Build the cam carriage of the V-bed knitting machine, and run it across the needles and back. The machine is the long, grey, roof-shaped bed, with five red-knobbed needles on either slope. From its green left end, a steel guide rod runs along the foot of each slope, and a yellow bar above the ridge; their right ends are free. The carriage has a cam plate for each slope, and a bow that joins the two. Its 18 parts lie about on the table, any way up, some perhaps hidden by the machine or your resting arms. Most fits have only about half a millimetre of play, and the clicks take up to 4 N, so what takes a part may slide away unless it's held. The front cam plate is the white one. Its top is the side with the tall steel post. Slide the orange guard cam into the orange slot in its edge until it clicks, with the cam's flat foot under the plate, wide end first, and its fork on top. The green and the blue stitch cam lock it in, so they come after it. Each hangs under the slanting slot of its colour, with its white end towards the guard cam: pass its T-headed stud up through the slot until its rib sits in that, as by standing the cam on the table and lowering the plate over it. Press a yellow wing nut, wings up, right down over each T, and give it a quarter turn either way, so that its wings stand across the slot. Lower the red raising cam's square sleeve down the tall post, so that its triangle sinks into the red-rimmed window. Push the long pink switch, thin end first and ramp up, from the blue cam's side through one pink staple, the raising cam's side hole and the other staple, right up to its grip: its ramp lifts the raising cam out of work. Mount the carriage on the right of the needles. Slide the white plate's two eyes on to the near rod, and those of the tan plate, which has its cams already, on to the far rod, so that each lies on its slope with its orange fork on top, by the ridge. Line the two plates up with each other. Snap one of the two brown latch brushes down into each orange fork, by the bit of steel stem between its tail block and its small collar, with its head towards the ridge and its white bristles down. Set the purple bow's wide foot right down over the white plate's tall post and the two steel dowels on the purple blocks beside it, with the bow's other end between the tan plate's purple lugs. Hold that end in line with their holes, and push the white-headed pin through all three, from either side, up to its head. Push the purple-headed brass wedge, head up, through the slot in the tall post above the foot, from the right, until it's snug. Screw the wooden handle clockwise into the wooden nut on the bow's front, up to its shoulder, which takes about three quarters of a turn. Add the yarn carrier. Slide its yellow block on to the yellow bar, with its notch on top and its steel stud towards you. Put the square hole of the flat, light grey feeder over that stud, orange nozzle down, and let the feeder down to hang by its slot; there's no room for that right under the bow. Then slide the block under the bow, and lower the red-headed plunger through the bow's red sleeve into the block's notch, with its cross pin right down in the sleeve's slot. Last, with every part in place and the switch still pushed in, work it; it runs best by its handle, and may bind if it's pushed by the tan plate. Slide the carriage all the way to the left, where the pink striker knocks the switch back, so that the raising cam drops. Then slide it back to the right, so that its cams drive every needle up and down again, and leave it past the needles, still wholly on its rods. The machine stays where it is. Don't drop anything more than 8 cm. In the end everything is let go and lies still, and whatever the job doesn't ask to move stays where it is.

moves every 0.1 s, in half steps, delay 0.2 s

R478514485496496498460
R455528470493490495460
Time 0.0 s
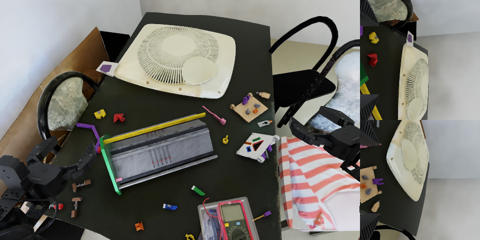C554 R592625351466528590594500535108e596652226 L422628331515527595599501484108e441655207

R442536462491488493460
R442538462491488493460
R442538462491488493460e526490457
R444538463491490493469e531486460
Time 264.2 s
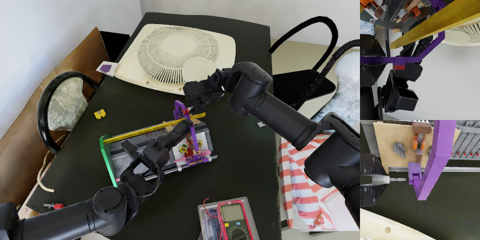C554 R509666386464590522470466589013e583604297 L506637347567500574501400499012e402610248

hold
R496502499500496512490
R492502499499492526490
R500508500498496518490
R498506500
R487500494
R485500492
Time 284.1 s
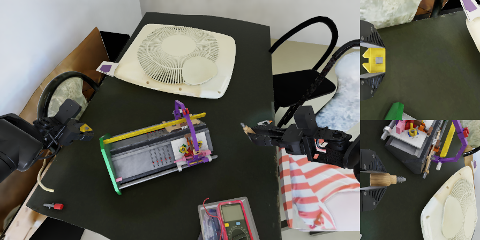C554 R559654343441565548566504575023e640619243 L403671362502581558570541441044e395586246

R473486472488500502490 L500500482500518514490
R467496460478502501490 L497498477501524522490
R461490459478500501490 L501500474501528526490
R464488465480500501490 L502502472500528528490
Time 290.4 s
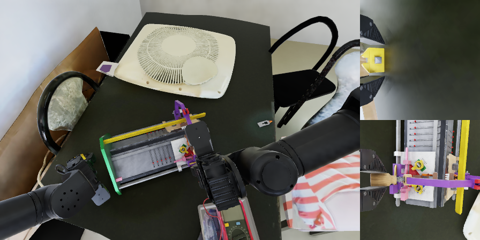C554 R515652315496589546595489530023e597571298 L399682334454567558421500438055e394584244

R500498502
R499498506e490466499
R497498510e488456498
R500492516
R497492520504502501490
R498492518
R498492516e496480498
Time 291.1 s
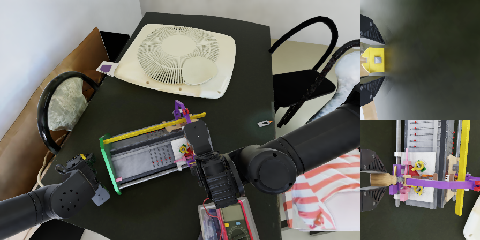C554 R515652315496589545594488531023e596567298 L399682334454567558421500438055e394584244

R498492516e496482498
R498492518
R498492518
R498492516
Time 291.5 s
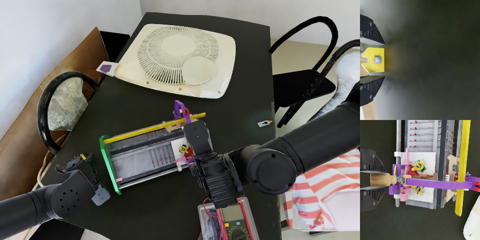C554 R515652315496589546594488531023e595566298 L399682334454567558421500438055e394584244

R498492516
R498492516
R498492516
R498492518
R498492516
R498492516
R498492516
R498494512
R501494506
R502496502
R504496497e493470495
R502498498e493470495
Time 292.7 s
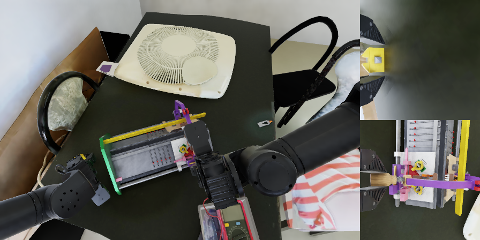C554 R515651315496588547595488530023e595565298 L399682334454567558421500438055e394584244

R504496501
hold
hold
hold
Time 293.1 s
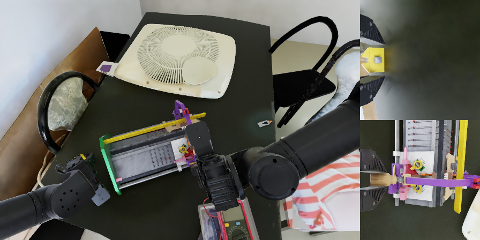C554 R515651315496588547595489530023e594562298 L399682334454567558421500438055e394584244

R500500502
R499500504502498500490
R499500506
R499500506e488474497
R497498510e487470494
R498494514
R497496510
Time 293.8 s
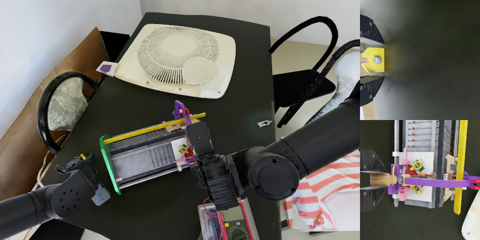C554 R515651316495588547595488530023e593560297 L399682334454567558421500438055e394584244

R497496506
R498496504
R499496504
R499496504
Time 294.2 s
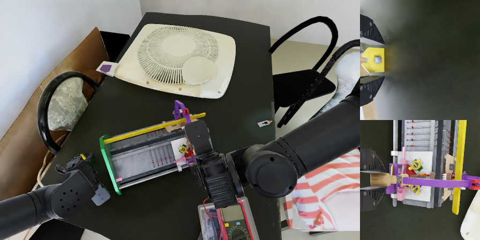C554 R515651317496588548595488530023e595559296 L399682334454567558421500438055e394584244

R498496504
R498496504
R498496504
R498496504
R498496504
R500498502
R500498502
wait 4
R497498506496500516490
R497500508490500531490
R501500506487502537490
R501500506487502537490
R503500506489502539490
R503500504489502539490
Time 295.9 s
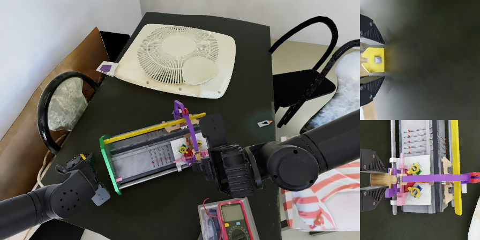C554 R514651317472588539594516531023e611564292 L399682334454567558421500438055e394584244

R503500504489502539490
R503500506489502537490e574548453
R503500506487502537490e569548452
R503500504487502539490
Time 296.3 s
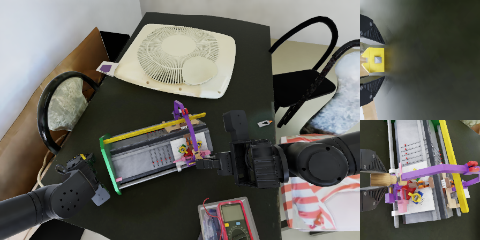C554 R514651318449580532586543528023e626571283 L399682334454567558421500438055e394584244

R505500507487504539490
R505500507487504537490
R505502507489502537490
R505502507489502537490
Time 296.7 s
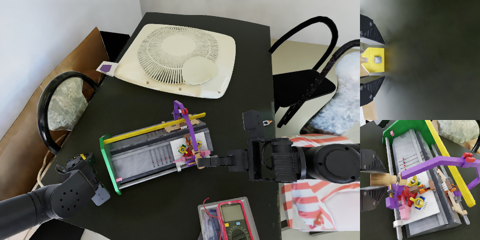C554 R514651318429566526571567523023e635578275 L399682334454567558421500438055e394584244

R505502507487502537490
R503502506487502537490
R503502506487504539490
R503502506487504539490
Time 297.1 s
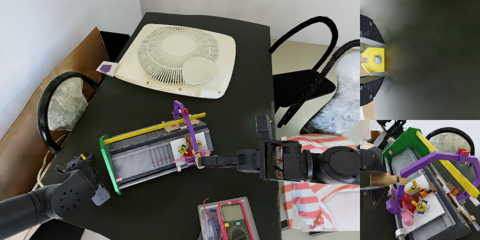C554 R514651318414547521550585517023e639582270 L399682334454567558421500438055e394584244

R503502506487502537490
R503502506487502537490
R503502506487502537490e491534505
R503502506487502539490e489538509
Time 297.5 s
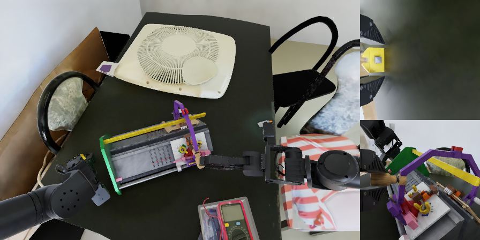C554 R514651318405524518526596509023e639587270 L399682334454567558421500438055e394584244

R501502506487502539490
R499502504487502537490
R499502506485502536490
R499502506485502538490
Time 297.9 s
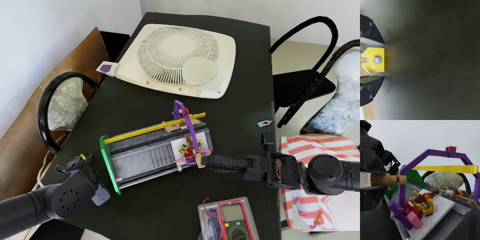C554 R514651318401499517499600500023e635594273 L399682334454567558421500438055e394584244

R499502506491502523490
R499502504497502508490
R499500504
R499500506
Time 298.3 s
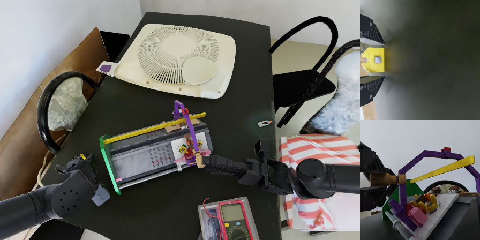C554 R514651318402487517486599496023e632598275 L399682334454567558421500438055e394584244

R499500506
R501500504
R501500504
R501500506
R501500504
R501500504
R499500504
R499500504
R501500506
R499500504500502500514
R500498502500502500510
R500500502506500487508
R498502498512500471500
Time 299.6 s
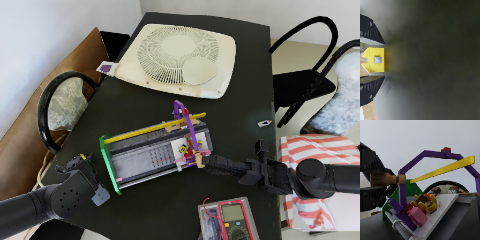C554 R514651319402489517488599497031e633596274 L399682334454567558421500438055e394584244

R498496500516500466500
R497494496516500468500
R496496498516500468500
R496498498514500468500
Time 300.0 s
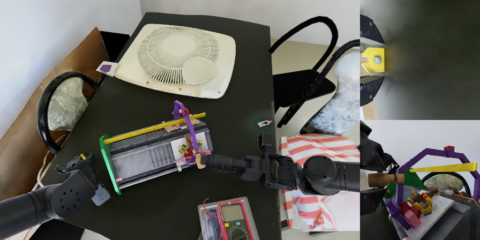C554 R513652319402512517513599509032e637592272 L399682334454567558421500438055e394584244

R494496497514500468509
R495496495516502468509
R495496495514502466507
R495496493510500465500
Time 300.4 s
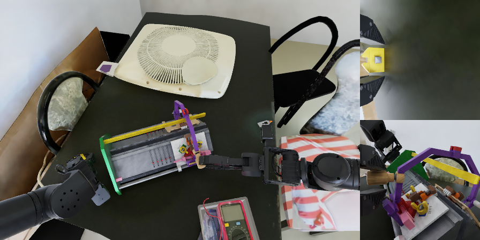C554 R513653319408534521538590519039e639587270 L399682334454567558421500438055e394584244

R494494497510500465500e498494504
R492494497512502465500e493496509
R491496489510502467500
R492498487510500467500
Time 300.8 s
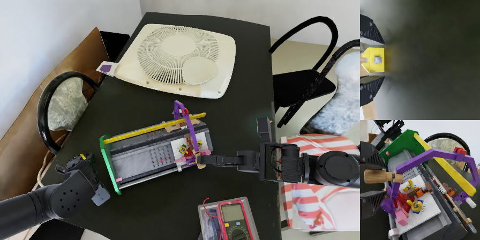C554 R514654320422556527562575525040e638584272 L399682334454567558421500438055e394584244

R493496491510500465500
R493498491510500465500
R491498491510500465500
R491498491510500465500
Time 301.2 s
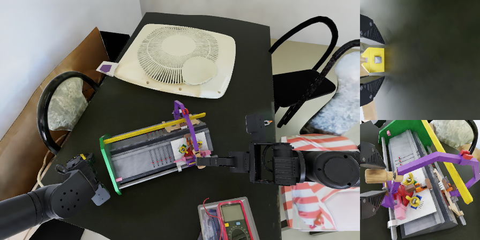C554 R514654320437570533578556529040e633582277 L399682334454567558421500438055e394584244

R491498491510500465493
R493500491510500465493e439494549
R493502489511500463494e431496548
R493504489509502463500
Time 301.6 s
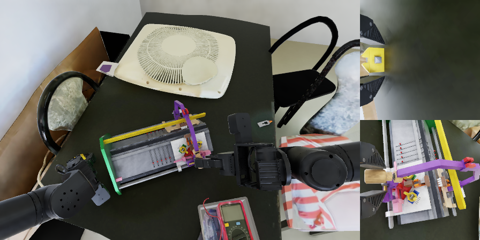C554 R514653320458581541590531531036e623579286 L399682334454567558421500438055e394584244

R493504491503500480465
R493502493501498496466
R501506496498500500475
R501506494498500500477
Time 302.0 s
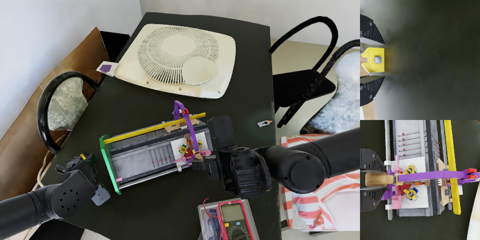C554 R513653320471585545594515531023e614578292 L399682334454567558421500438055e394584244

R501506494498500500477
R501506494498500500477
R501506494
R501506494
R501506494
R501506496
R501504496
R501504496
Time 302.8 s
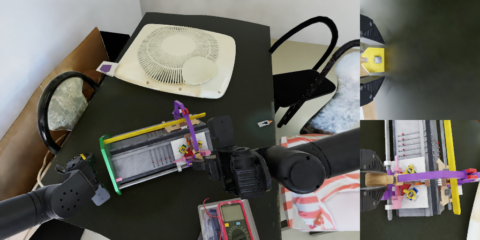C554 R513653320471585545594515531023e615577292 L399682334454567558421500438055e394584244

R501504496
R501504496
R501504496
R501504496
R501504496
R501504496
R501504496
R501504496
R502504496
R500500500487498508490
R498498504474496517490
R501496508475496525490
R503496508482498530490
R505498509486502534490
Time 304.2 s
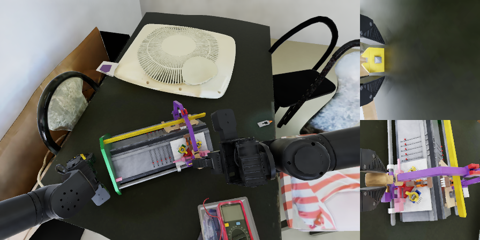C554 R512653319460586532590530531024e620578288 L399682334454567558421500438055e394584244

R507500509488502535490
R507500509490502535490
R507500509490502535490
R507500509490502535490
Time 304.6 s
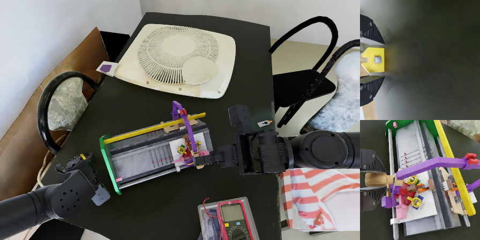C554 R511652319436574522577559526023e631582280 L399682334454567558421500438055e394584244

R509500509490504535490e533528462
R509500509490504535490e527528465
R507500509490502535490
R507500509492502533490
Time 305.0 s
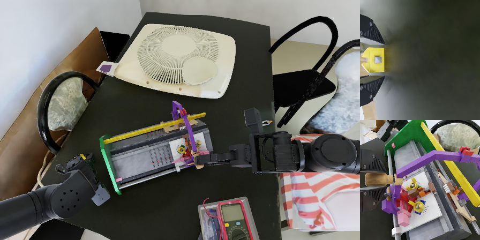C554 R511652319419556517558579520023e637586273 L399682334454567558421500438055e394584244

R507500509492502535490
R505500509490502535490
R505500509490502535490
R505500507490502535490
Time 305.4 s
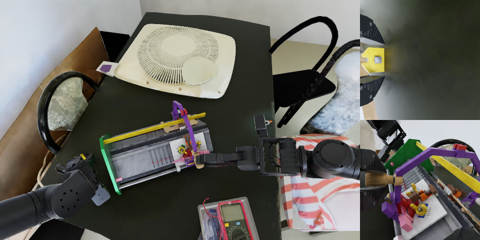C554 R511652319407534513536593512023e638591270 L399682334454567558421500438055e394584244

R503502506490500535490
R501502506496500520490
R501502506
R501500506
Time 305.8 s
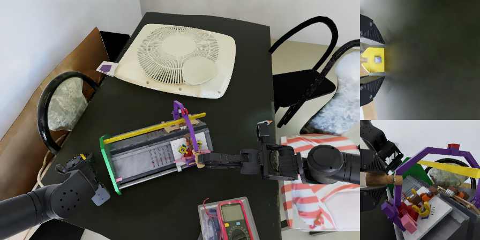C554 R512652320402516512517598506023e637594271 L399682334454567558421500438055e394584244

R501500506
R501500506
R501500506
R501500506
R501500504
R501500504
R501500504
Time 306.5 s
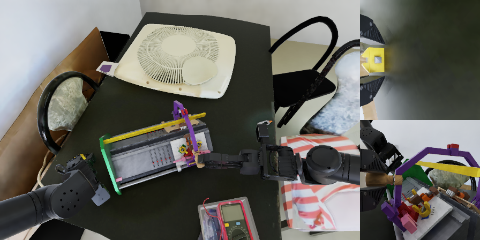C554 R512652320402516512517598507023e637594271 L399682334454567558421500438055e394584244

R501500504
R501500504
R501500504
R502500500500500500514
R501502496500500500509
R502502496506500485507
R501502490512500471500
R499494490514500466500
R500494488514500466500
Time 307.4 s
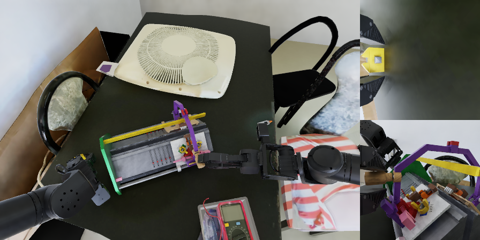C554 R512653320405527514529595511032e638592270 L399682334454567558421500438056e394584244

R500494488514498468500
R498496488512498467500
R498496488512500465509
R498498486514500466509
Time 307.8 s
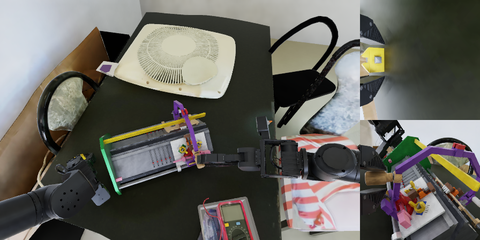C554 R513653320415549519552583519032e639589270 L399682334454567558421500438056e394584244

R496498485512498465506
R494496485512498465500
R491494489512498467500e474500533
R491494489512498467500e467502536
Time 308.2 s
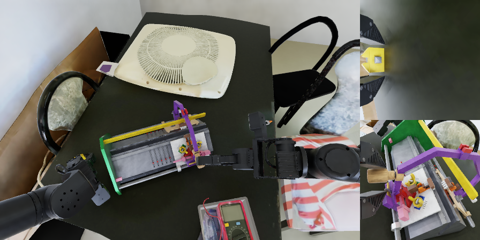C554 R514654319433570527575562525040e635586275 L399682334454567558421500438056e394584244

R491496491510498467500
R491496491510498465500
R491492493512498465500
R491492493512496467500
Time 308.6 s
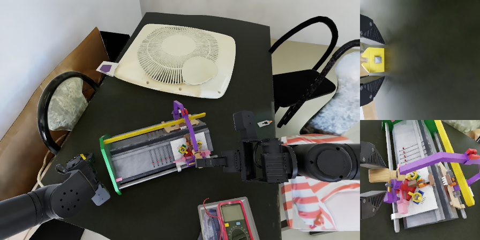C554 R515654319451581533587541528040e628585282 L399682334454567558421500438056e394584244

R491496491510496467493
R493498493510498465493
R491498493512498465495e420492544
R493498495512498465500e416486540
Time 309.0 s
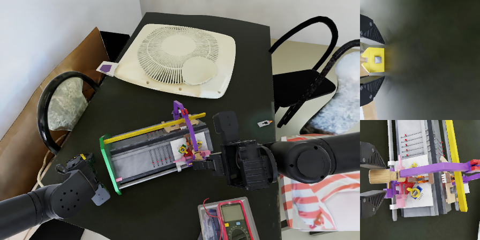C554 R514653319476588541595512530035e614582292 L399682334454567558421500438056e394584244

R493500495506498481500
R492500497501498494500
hold
hold
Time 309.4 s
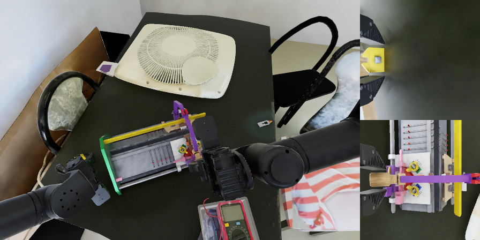C554 R514653319487589544595499530034e605581296 L399682334454567558421500438056e394584244

hold
hold
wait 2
R500500498500498500465
R500500498500498500465
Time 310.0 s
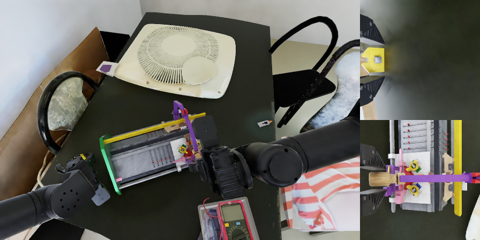C554 R514653319487589544595499530034e604581297 L399682334454567558421500438056e394584244

R500500500500500500475
R500500500500500500476
R500500500500500500475
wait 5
R498498502490502513490
R496498503479502526490
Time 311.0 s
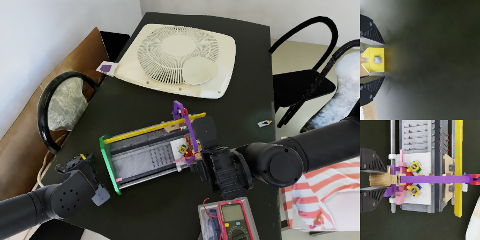C554 R514653318487589544595499531025e607581296 L399682334454567558421500438056e394584244

R501498506480502534490
R503500506485502536490
R503502504489502537490
R505502505489502537490
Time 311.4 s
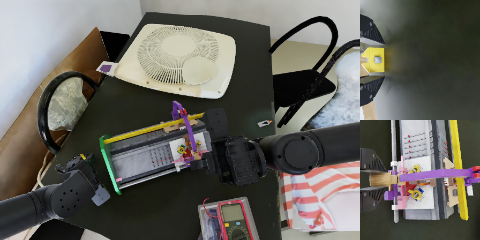C554 R512653318467589532592524530025e616582291 L399682334454567558421500438056e394584244

R505500505487502537490
R507500507487504537490
R507502507487504537490
R507502507489502537490
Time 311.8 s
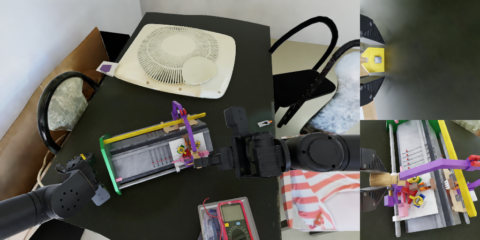C554 R511653318441577524580554526025e630586280 L399682334454567558421500438056e394584244

R507502507489502537490
R507502507488502535490
R507502507488502535490
R505502507487502537490e518522470
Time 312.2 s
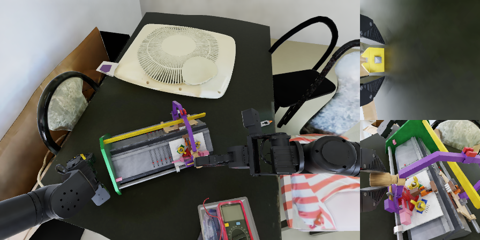C554 R511652318422560517563575520025e636589273 L399682334454567558421500438056e394584244

R505502505487504537490e513524475
R505502507487504537490
R505502507490502535490
R505502507490502535490
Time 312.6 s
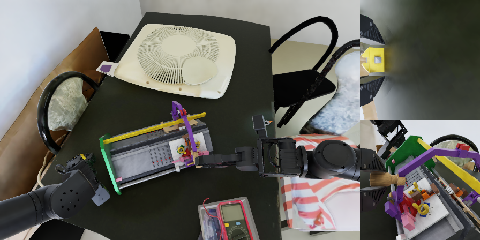C554 R511652318409538514540591512025e639593269 L399682334454567558421500438056e394584244

R505502505487502537490
R503502504487500537490
R501502504487500537490
R501502504487502537490
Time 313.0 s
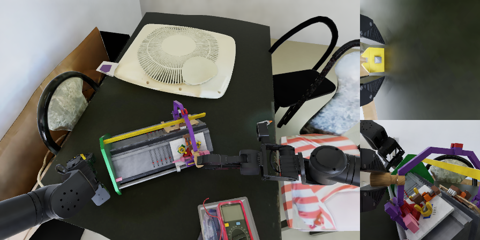C554 R511651318402514511514599504025e637597269 L399682334454567558421500438056e394584244

R501502504491502521490
R499502504497502506490
R499502504
R499502504
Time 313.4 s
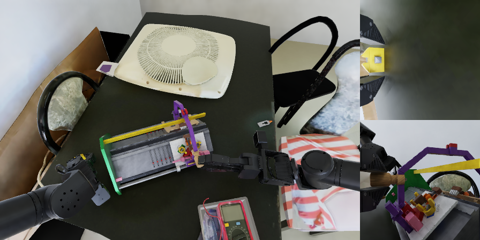C554 R511651318401502511502600500025e635601270 L399682334454567558421500438056e394584244

R499500504
R499500504
R501502504
R501502504
R501500504
R501500504
R499502504
R501502504
R501500504
R500500500500500500514
R501500496502500500512
R502500498502500500510
R502502498
hold
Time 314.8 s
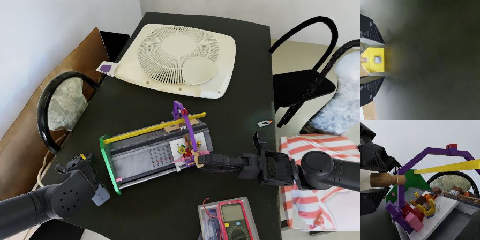C554 R511651318401501511501600500035e635601270 L399682334454567558421500438056e394584244

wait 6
R520498499 L509486489
R539498497 L519472478
R547492496 L521462476
R543486495 L521460478
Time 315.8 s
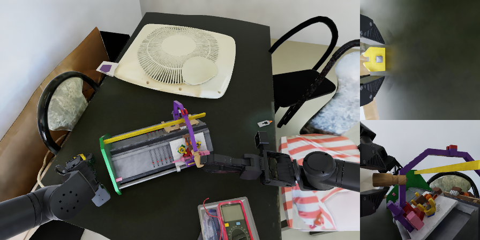C554 R515651317401501511501600501035e637600268 L400680332454567558422499438056e393583242

R534492500509496495500 L514466488499496494500
R524502505519490492500 L509472493500492488500
R520514515528488489500 L502480502499482480476
R518524520532486486500 L499490504498476471476
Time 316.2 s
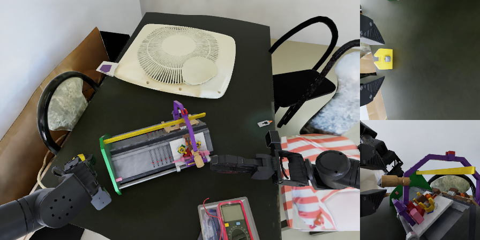C554 R522651317400504508504600507035e640597266 L403674329455569556423502436056e391582237

R516526520532484484500 L496490514500474470482
R517524522532482484500 L493490511500474472493
R521522525530482484500 L493490511500474472500
R523522527530482484500 L493492509498474471500
